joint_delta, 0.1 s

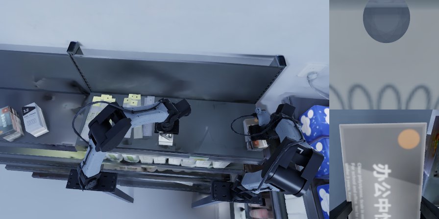R joints -27 86 47 -40 -9 -36, 260 -412 45, 24 5 -97, 18 -98 0, 63. L joints -52 120 84 -53 -3 -52, 252 6 18, 7 1 -100, 0 -100 -1, 62. Camera -114 1 930, 47 2 -88, 7 -100 1

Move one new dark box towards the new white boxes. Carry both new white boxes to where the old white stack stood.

R499499505492497500477 L500500500500500500478
